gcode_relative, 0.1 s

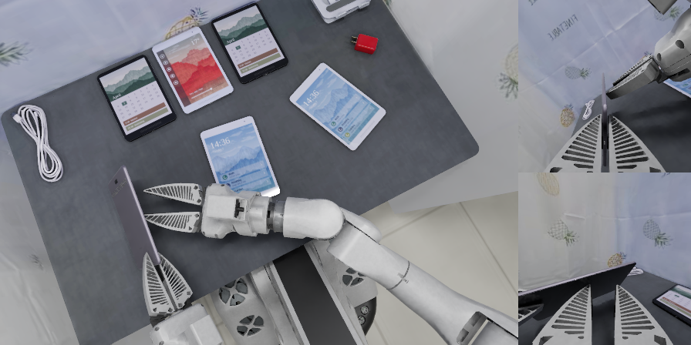R 321 220 106, 50 85 -17, 86 -51 0, 39. L 222 258 99, 98 10 -17, -1 -82 -58, 8. Base. Camera 169 55 774, 18 -8 -98, -41 -91 0

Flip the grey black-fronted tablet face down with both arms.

T1 G91 G1 X3.6 Y-2.3 Z-4.9 A0.2 B-0.1 C0.1 S40.2
T2 G91 G1 X4.5 Y-1.9 Z-0.7 A3.8 B1.3 C-0.7 S0.0
